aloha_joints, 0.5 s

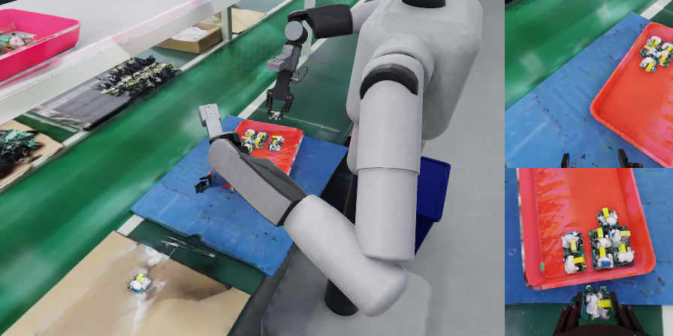R joints 43 65 -60 -101 19 21 63, 367 -183 80, 0 51 -86, 100 0 0, 36. L joints 20 45 -4 -126 -12 55 -40, 352 214 83, 43 -41 -80, -69 -73 0, 69. Camera -49 784 715, 36 -68 -64, -89 -46 0
[0.354, 0.780, -0.066, -2.203, -0.218, 0.968, -0.706, 0.98, 0.752, 1.141, -1.042, -1.758, 0.336, 0.368, 1.103, 0.52]

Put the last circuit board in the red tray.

[0.534, 0.713, -0.304, -2.207, -0.238, 0.951, -0.689, 1.00, 0.797, 1.068, -1.064, -1.739, 0.294, 0.399, 1.142, 0.37]
